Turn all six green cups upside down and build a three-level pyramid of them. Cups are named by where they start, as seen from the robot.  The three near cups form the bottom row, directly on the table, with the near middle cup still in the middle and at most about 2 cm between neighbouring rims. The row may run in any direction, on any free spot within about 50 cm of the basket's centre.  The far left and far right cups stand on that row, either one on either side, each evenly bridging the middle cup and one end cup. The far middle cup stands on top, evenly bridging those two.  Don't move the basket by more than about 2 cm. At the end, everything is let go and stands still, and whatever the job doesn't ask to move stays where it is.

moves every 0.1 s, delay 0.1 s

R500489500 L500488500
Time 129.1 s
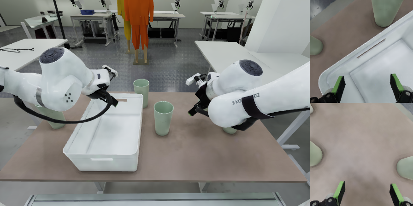C538 R556619391480587545574483565084e608507271 L450613395519586548586508450083e401508268

R500477500 L500476500
R500463499 L501465498498497500500
R501459499 L502465497497494500500
R497463498498506502460 L508476495496491500500
R494470496496512503460 L512488493496489500500
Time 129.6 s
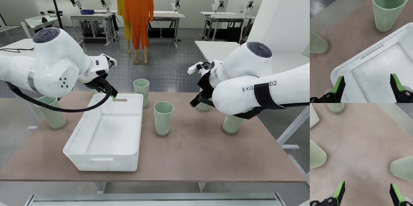C538 R555604391480587545575484564083e610508262 L451599394517587547589506455083e400508261

R482482492495516503460 L516495491495488500500
R475489489494518503468 L516493492496488500500
R471495488494518504477 L515490492496489500500
R472495489494518504485 L514490492496489499500
R474498491495517504494 L513491492495489499500
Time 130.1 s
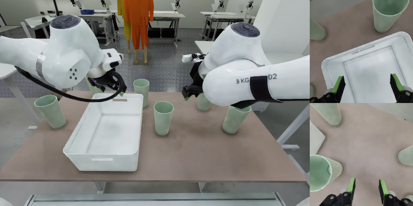C538 R544596386486590541592496539043e606509257 L459595390509590542597502474083e404509259

R474499490495516503500 L514492492496489500500
R479501492496513503500 L514493493496491500500
R482500494497511502500 L511494494497493500500
R486501496498509502500 L507495496498495500500
R488501496498508501500 L507496496499496500500
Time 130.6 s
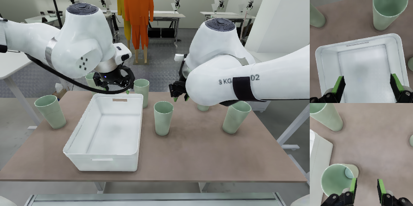C538 R533596381490592537599504517040e602509259 L465592386504593537599500490083e407509259

R490500497498506501500 L506496497499496500500
R492500497498505500500 L504495498498497500500
R496500499 L502497500
R496500499500502500500 L503497500499498500500
R495500499500503501500 L504497498
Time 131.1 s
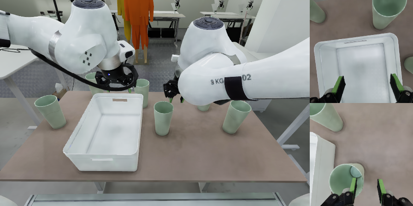C538 R528596379492593535600506506040e599509261 L468590385502594535600499496083e408509259

R493500498499504501500 L504496498499498500500
R494500498499504501500 L503496498499497500500
R496499499 L503496499
R496500499 L504497499
R498500500 L501498499
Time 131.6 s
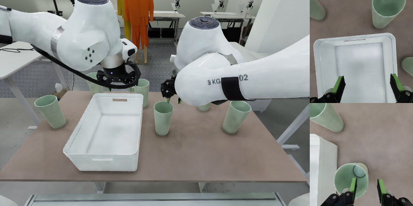C538 R525596378492594534600508501040e599509261 L470588384501594534600499499083e408509260

hold
hold
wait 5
R500508499499501500500
R500515499
R500523500
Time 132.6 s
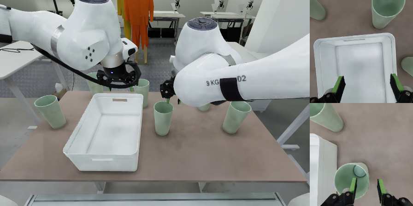C538 R525597378493594534600508500040e598509262 L470588384501594534600499499083e408509260

R500525501
R501522500
R500517500
R500509500501500500460
R500506500501500500460
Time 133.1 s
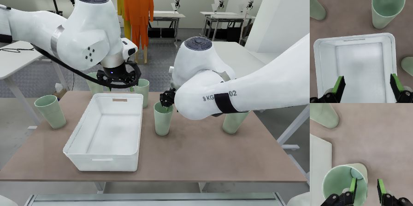C538 R525609378493594533600508500039e597508266 L470588384501594534600499499083e408509260

R500502501500500500462
R500501501500500500471
R500500500500500500480
R500500500500500500489
R500493499500500501494 L503498500500500497500
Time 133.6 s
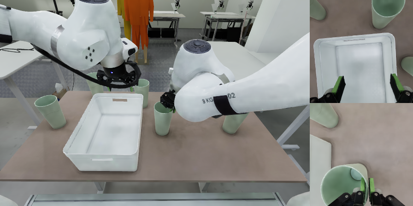C538 R525610378493594534600507500006e597508267 L470588384501594534600499499083e408509259

R500486499500500502495 L506495500500500495500
R501477499500500510495 L512490500500500488500
R502475499500500518495 L517487499500500482500
R506477500501499521495 L518486499500501480500
R507480499500499520495 L517487499500501480500
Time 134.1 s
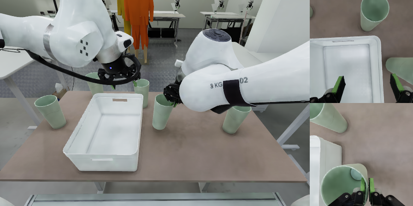C538 R526601379478591534597524499006e602509262 L476582384519592534598479500083e405509258

R506480499500499521495 L519487499500501480500
R508479500500499521495 L518487499500500480500
R510481500501499521495 L518487498500500480500
R509481500501499521495 L518486499500501480500
R510481501501500521495 L518487499500501480500
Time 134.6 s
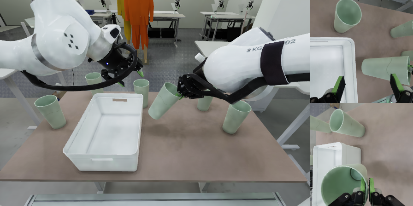C538 R530590379446577534582558499006e615509258 L485574383551579534584446500083e398509257

R511482501500500521495 L519486500501500481500
R512481501501499521495 L518486499501500481500
R512482501501499521495 L517486499500500480500
R512482501501500521495 L517486500500501480500
R512482501501500521495 L518486500501500480500
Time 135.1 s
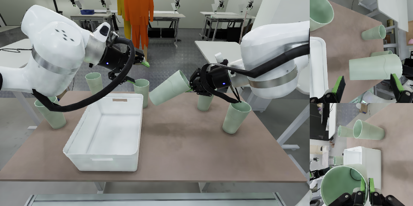C538 R536580381422552535555583499006e631512258 L495566383576556534559419500083e391509261

R513482501501499521495 L518486501501500480500
R513481500500499521495 L518487501500500480500
R513481500500500521495 L518486502500500481500
R513482500501500520495 L518486502501500481500
R513482501501500520495 L518486502501499481500
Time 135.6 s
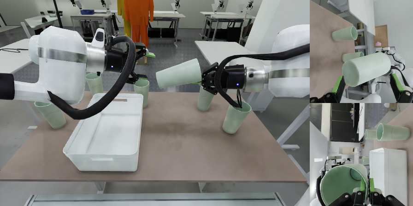C538 R543570381408519535521598500005e643517258 L504557382591525533526404500083e387509268

R512481501501500521495 L517488502500499480500
R509483500501500516495 L514490501500500485500
R507488500500500511495 L511494501500500490500
R503493500500500505495 L505498501500500496500
L502501501
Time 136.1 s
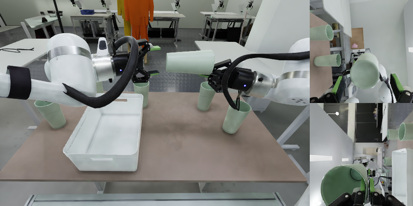C538 R548562382406494535494600501005e650521258 L511551382594499534499400500083e390509272

L500503501
L500502501
L500503500
L500503500
L500503500
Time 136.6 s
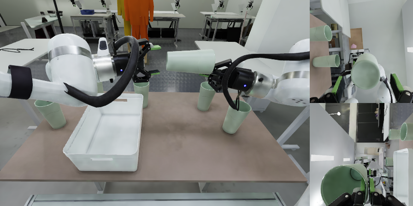C538 R548561382406493535493600501005e650521258 L511550382594499534499400499083e390509272

L500503500
L500503500
L500503500
hold
hold
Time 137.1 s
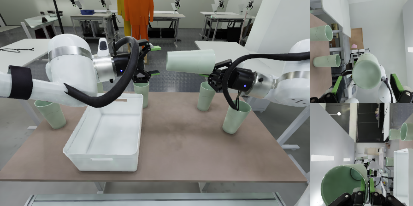C538 R548561382407493535493600501005e650521258 L511551382594499534499400500083e390509272

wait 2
L508501502
L515501503
L522501504
L523501504
L518500502
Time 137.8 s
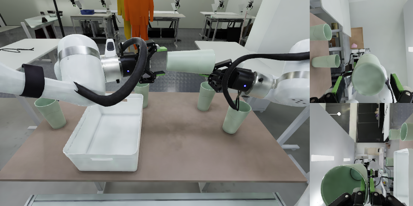C538 R548561382407493535493600501005e650521258 L518552383594499533499400500083e394508275

L513499501
L507499500500500500460
L505499501500500500460
L503500501500500500460
L501500500500500500460
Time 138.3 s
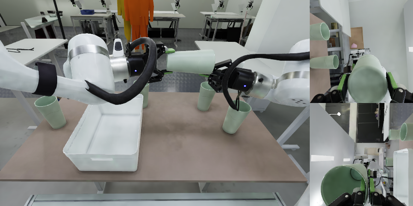C538 R548562382407493535493600501006e651521258 L523552383594499533499400500070e398508277

R499500499500500500535 L501500500500500500460
R500500499500500500535 L501500500500500500460
R507500499500500500533 L501500500500500500460
R516501500499500500525
R527502499499500498516 L503497496500500502490
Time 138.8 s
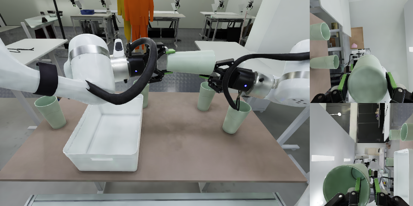C538 R550561382407492535492600501028e651522257 L523552383594500533500400500069e398508277

R533502498500500497508 L504496493500500505490
R533504498500500490500 L508499488499500512490
R529506498500499483500 L510503485500500517490
R527508500498499479500 L513511487500500520490
R527509500498500479500 L512517492499499519490
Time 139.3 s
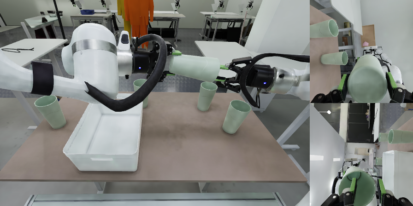C538 R565562382407508535509600501040e649524247 L527553378593518533519402499069e398508276

R528513499499500480500 L510523497499499519490
R527514499499500480500 L510522497500500519490
R528515500498500480500 L509522497500500519490
R527516501498500480500 L507523497499500520490
R527516500498500480500 L505523499499499519490
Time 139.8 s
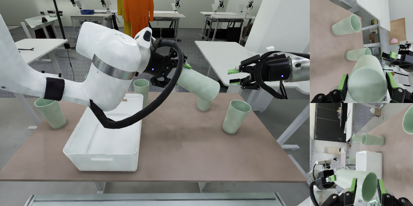C538 R579568382416541535544590501040e639521241 L533564375581548533551414499069e405508277

R516511500499500488500 L502515500500499513490
R516510499499500488500 L504517499500499514490
R522515500499500484500 L505522498500500517490
R529518501498501479500 L505526500499499520490
R527518500498501480500 L505523502500499519490
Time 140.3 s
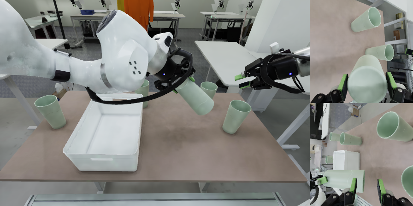C538 R590575382430563535567574501040e632519240 L535575374564570533574433499069e411508278

R526519501499501480500 L505522501500499519490
R526519500499501480500 L505524501500499520490
R526519500499501480500 L504524502500499520490
R525520501499501481500 L504522502501499518490
R524520501499501482500 L503520501501499517490
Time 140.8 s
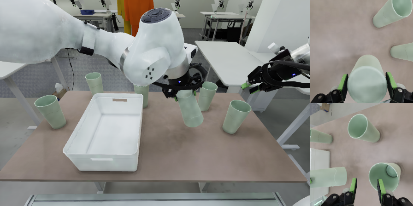C538 R603584382457583534589546501040e623516240 L537589374535588533593463499069e420510286

R519519501499501484500 L502517501500499515490
R516516500499501486500 L502515501500500513490
R512514500500501489500 L501512502500500510490
R511513500500501490500 L500511501500499509490
R508511500500501492500 L500508501500500508490
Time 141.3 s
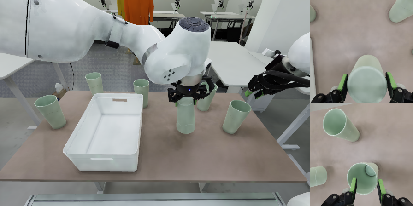C538 R610591382478591534597523501040e617515241 L538598374513593533599486499069e428514293

R507510500499501493500 L500507501500500507490
R506509501499501494500 L500506500500500505490
R505509501499501494500 L500505500501500505490
R504508500500501494500 L500505500501500504490
R504508500500501494500 L500506501500499504490
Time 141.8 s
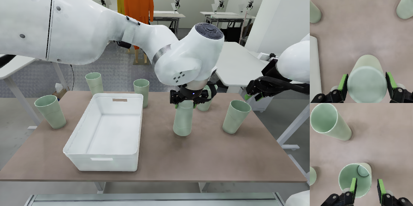C538 R612595382488593534599512501040e614514242 L538601374503594534600497499069e432516297

R504507500500501496500 L500505501
R503506500 L500503501
R503504500
R502503500
R502502500
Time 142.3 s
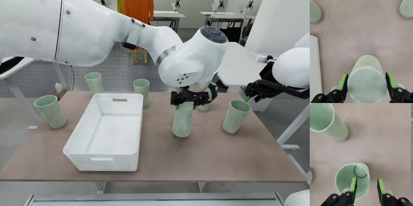C538 R612597382492594534600509500040e612514242 L538603375501594533600500500069e434517298

R502502500
R502502500
R502502500
R502501500
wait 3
R501508500 L500506499
R501515499 L501512499501500500490
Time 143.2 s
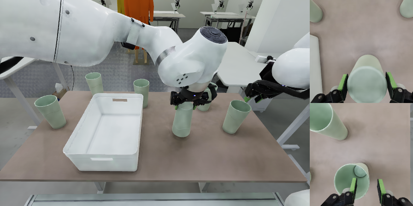C538 R613598382492594534600508500040e612514243 L538603375500594534600500500069e434517298

R501522499 L501515499
R501523500 L501514500
R501520500 L500509501
R500516501 L501507501
R499509500500500500460 L501504500
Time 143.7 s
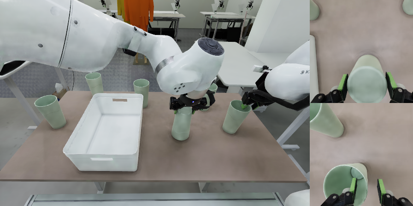C538 R613608382493594534600507499040e612512246 L538609374500594534600500500069e434518298

R499505500500500501460 L501503500
R500502500500500501463 L501503500
R500501500500500501472 L501503500
R499501500500499500480 L501502500500500500514
R499500501500499500489 L501502500500500500514
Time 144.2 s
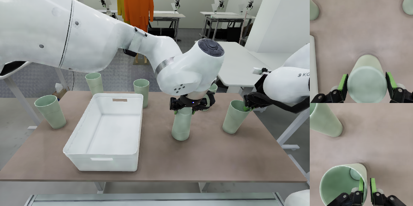C538 R613610382493594534600508499009e612512247 L538610374501594535600500500069e434518298

R499501500500500500494 L501502500500500500514
R499501500500500500494 L500501501500500500508
R499494500500500501494 L500492501
R500487500 L500484500
R496480500500500508494 L500474499500500497500
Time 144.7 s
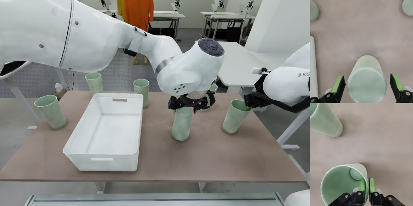C538 R613609382493594534600507500006e613512247 L538608375501594535600499500083e434517298

R492480499500500514494 L500471498499500494500
R484481499500499518494 L498473500499501487500
R478481500500499518494 L496477500499501482500
R472480500500499519494 L492480500499501480500
R472480500500499520494 L491479499499501481500
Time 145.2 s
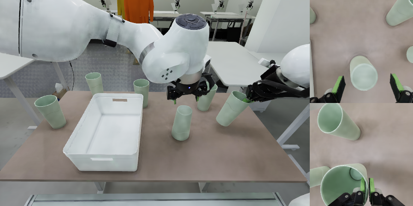C538 R606599382470589534594533499006e620514243 L538593375521591535598478500083e425512291

R471480499500499520494 L491478501499501481500
R471479500501499520494 L490479502499500481500
R471479500501499519494 L489479502500500481500
R471479500500499519494 L489479501500501481500
R471478500500500520494 L488479501500502480500
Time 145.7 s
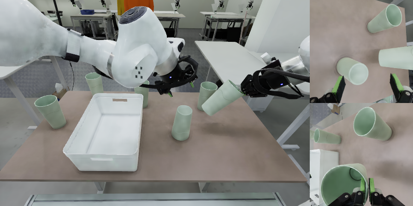C538 R591588382441573534578563499006e629517242 L533581377551578535584445500083e413508280

R472477500501500520494 L487479502499502480500
R472478499501499519494 L488478502499501480500
R471479500501499519494 L488477502500501481500
R471478501501500520494 L488477503501501480500
R472479501501501520494 L487478503500501480500
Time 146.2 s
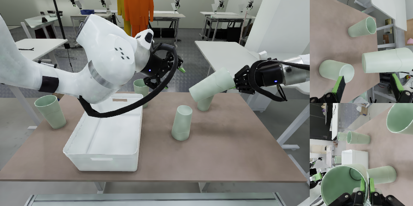C538 R576577382419548534551586499006e639520243 L526569379575556535559420500083e404508276

R472478500501500519494 L488476503500501479500
R471479500501500519494 L488475503501501479500
R471478501501500520494 L489476503501501480500
R472479501501500520494 L489477503501501480500
R473478501501500519494 L489476503501501480500
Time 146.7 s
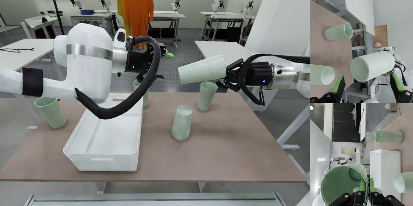C538 R561566382408518534519598500006e650524249 L519556381591525534526404501083e394508275

R474477501501501519494 L488476503501500480500
R479481501500501515494 L492480502500500485500
R485486502500500511494e505500513 L494484501501500489500
R493492502501500505494e499498506 L498491500501501495500
R498496502 L499497500
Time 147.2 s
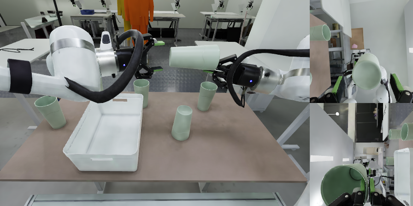C538 R551557382406494534493600500006e657526257 L514547382594500534500400500083e389509274

hold
R501498500 L501498500
R501498500 L501498500
L501498500
hold
hold
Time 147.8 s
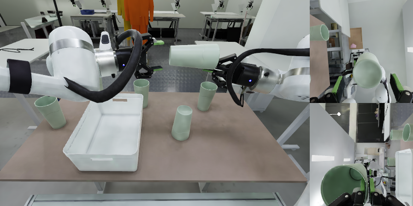C538 R551557382406493535493600500006e656525257 L514546382594499533499400500083e389509274

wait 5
L508500502
L516500503
L523501504
L523500503
L517499502
L512499501
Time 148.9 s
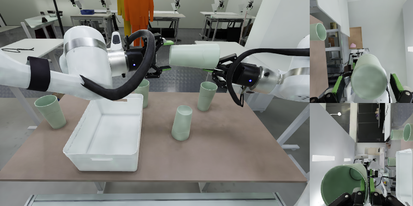C538 R551556382406493535492600500006e656525257 L523546383594499533499400500083e395508277

L507500500500500501460
L505500500500500501460
L502500500499500500460
L500501500499500500460
R500499500500500500535 L500501500500500500460
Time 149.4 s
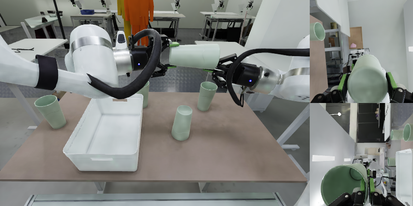C538 R551557382407493535492600500006e657526257 L526546384595500533500400500070e398508278

R500499500500500500535 L500501500500500500460
R508500500500500500533
R515502500499500500524
R526502499499500499516 L492498497500499505490
R531502498500500497508 L485498494500499511490
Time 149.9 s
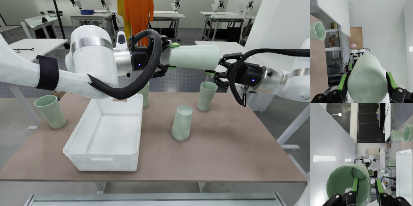C538 R555556382407492535492600500036e657526255 L525547384594501533501400499070e397508278

R529505502500500490500 L478500491499500516490
R524509507499499483500 L477505490499501518490
R517512514498499480500 L477513492499500519490
R516514518498500480500 L478512492500500519490
R515517519499500481500 L479516492500500519490
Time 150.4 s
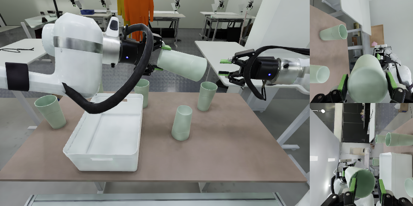C538 R567560386407514535515599501040e651524250 L515550380590529533531405499070e390509272

R515517520499500481500 L478518493499500519490
R514517521499500481500 L480520493499499520490
R513517522499500481500 L481520493499499520490
R513517521499500481500 L483521494500499519490
R513518521498500481500 L484522495500500519490
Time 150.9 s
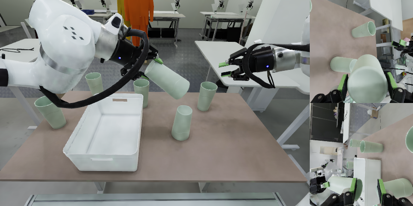C538 R574567396416541535544590501040e640516257 L506559377576556533560420500070e390509264

R512518521498500481500 L487523495500500519490
R512517521499500481500 L490524496500499519490
R513518521499501480500 L495524498501499519490
R513518521499501480500 L499525499500499519490
R512519521499501481500 L504525500500499519490
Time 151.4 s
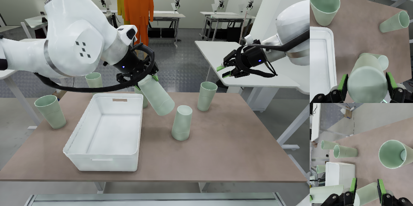C538 R580577408437570534575567501040e627510268 L500574375549581533586448499070e398509260

R512519522499501481500 L508526500501499519490
R512520521499501481500 L514526501501499518490
R511519521499501481500 L517525501501499517490
R511518518500501483500 L517521503500500514490
R510517516500501485500 L517518502500500512490
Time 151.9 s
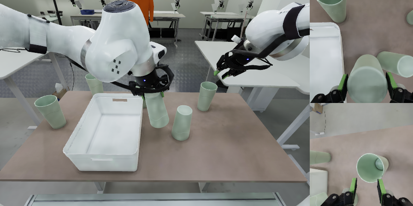C538 R586587418464587534592538501040e617508279 L505589374520592533598479499070e410508268

R507514511500501488500 L512514502501499509490
R507513509500501489500 L511512502501499508490
R505510507500501491500 L508510501501500506490
R505509505499501492500 L507508502501500504490
R503508504499501494500 L506507501501500503490
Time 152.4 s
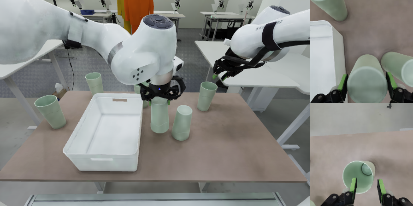C538 R588593423481592534598520501040e612508285 L511598375506594533600494500070e416509279

R503508503500501495500 L504506500500500503490
R503507502500500495500 L504505501
R503507502500501495500 L503505501500500502490
R502507502500501496500 L502505500
R502506502500501496500 L502505499
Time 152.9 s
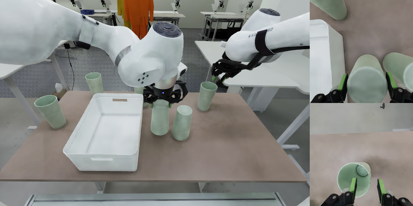C538 R589596424489594534599512500040e610508287 L512601375501594533600499500070e418509283

R503506501500501497500 L501503500
R502505501 L501503500
R502504501
R502503500
R502502500 L501499501
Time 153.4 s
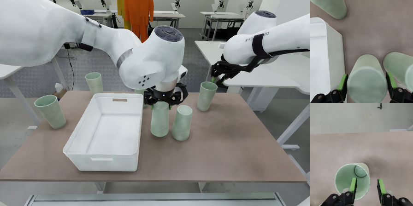C538 R589597424492594534600509500040e610508287 L512603374501594533600499500070e419510284

R501502500 L501499501
R501501501 L501499500
R501501501
R502501500
R502502500
R502502500
R502502500
R502502500
R502502500
hold
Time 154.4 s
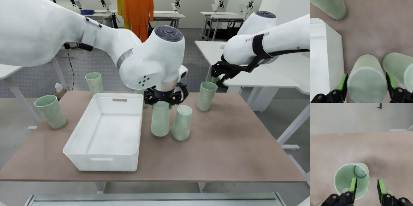C538 R589598424492594534600509500040e610508288 L513603375501594534600499500070e419510284

hold
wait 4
R500507500 L501506500
R500514500 L503512499501500500490
R500521500500500499500 L504516499
R500522500 L504516500
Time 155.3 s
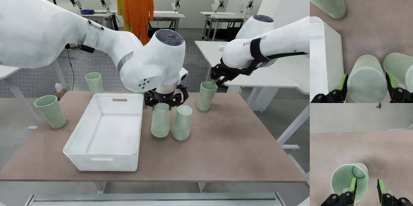C538 R590602424493594534600508499040e609509289 L513606374501594534600499500070e419510285

R500519500 L501511501
R499515500 L501508501
R500509500500499501460 L501505500
R500505500500499501460 L501503500
R500502500500500500462 L501502500
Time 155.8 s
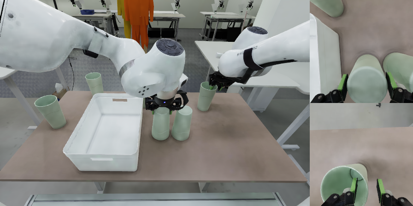C538 R590610424493594534600507500033e607509292 L513610374501594534600499500070e420510287

R499500500500500500471
R499500500500500500480 L501501500500500500514
R500500500500500500489 L500500500500500500514
R500500500500500500494 L500500500500500500514
R500500500500500500495 L500499500500500500508
